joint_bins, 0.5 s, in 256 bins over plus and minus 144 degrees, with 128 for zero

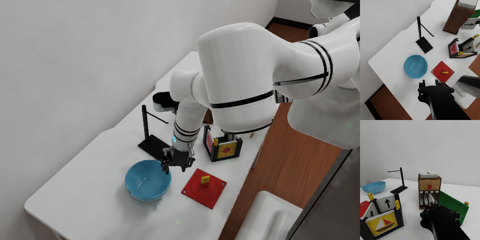R joints 19 107 -31 53 -66 -82 -18, 316 -177 93, 88 34 -33, 36 -93 0, 5. L joints -40 -48 153 110 -73 -45 -10, 295 295 186, 20 -7 -98, -69 -72 -9, 43. Camera 53 686 799, 37 -63 -68, -85 -52 1

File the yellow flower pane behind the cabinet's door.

129 129 129 125 128 130 130 0 128 128 128 128 128 128 128 182
